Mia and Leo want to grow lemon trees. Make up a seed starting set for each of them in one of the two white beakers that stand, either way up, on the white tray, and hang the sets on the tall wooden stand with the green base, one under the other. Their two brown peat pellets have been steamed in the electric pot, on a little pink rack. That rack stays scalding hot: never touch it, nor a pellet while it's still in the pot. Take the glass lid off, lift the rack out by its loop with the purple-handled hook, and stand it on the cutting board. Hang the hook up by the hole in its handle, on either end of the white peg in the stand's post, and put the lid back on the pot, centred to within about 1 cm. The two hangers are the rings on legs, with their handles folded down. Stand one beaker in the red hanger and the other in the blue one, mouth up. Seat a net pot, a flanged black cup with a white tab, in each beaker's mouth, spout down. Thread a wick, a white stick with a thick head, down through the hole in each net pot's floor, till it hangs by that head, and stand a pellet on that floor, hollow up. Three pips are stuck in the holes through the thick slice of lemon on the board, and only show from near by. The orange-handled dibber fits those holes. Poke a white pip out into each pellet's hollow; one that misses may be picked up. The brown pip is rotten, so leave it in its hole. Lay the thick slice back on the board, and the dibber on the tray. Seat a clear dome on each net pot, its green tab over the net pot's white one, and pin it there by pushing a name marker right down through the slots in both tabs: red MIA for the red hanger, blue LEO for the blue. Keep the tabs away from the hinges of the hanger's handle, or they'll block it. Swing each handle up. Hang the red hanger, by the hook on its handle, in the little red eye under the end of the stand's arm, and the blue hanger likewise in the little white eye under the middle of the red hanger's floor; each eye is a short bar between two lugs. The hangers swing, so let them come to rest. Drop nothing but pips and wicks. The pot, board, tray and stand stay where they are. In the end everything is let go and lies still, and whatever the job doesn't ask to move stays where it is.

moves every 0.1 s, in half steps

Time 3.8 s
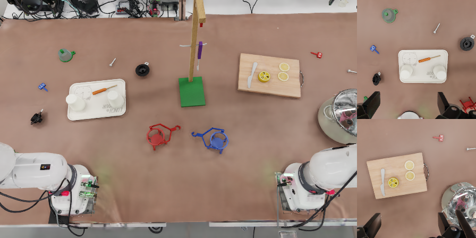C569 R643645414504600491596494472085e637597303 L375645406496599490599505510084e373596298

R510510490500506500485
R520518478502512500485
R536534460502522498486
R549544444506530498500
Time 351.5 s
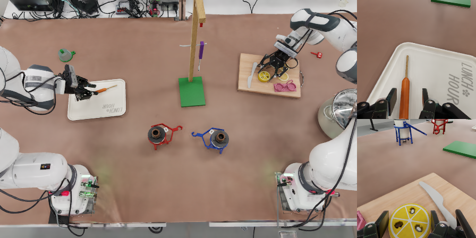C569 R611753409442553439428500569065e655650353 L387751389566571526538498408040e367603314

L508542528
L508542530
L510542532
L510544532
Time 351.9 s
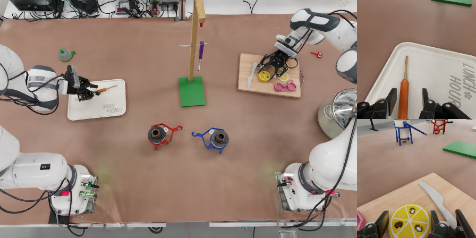C569 R611753409442553439428500569065e655650353 L388752390566571526538498408040e368604316

L510544532
L510544532
L508542530
L504538528
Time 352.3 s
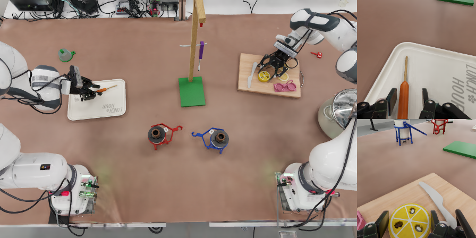C569 R611753409442553439428500569065e654650353 L390754391566571526538498408040e368605318

L500534526
L498530524
L498528524
L498526518
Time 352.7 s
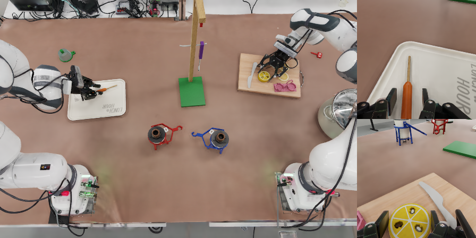C569 R611753409442553439428500569065e654650353 L390756393565571527539500408040e368606320

L500522512
L500514506
L498506502
hold
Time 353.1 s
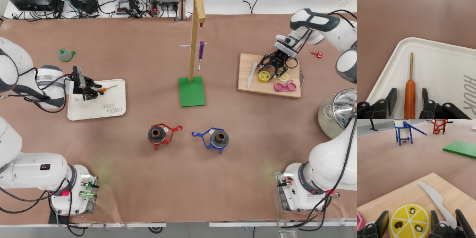C569 R611753409442553439428500569065e654650353 L390759394565571527539500408040e368608323

L498492498
L498492498
L498492498
L498492498
L498492498
L500492498
L500492498
L502492498
L502492496
L502494496
L502496494
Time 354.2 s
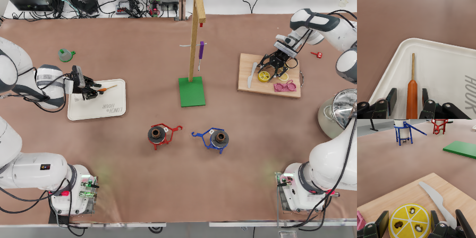C569 R611753409442553439428500569065e654650353 L390759395565571528539501408040e368608323

L502498492
L502498492
L502500494
hold
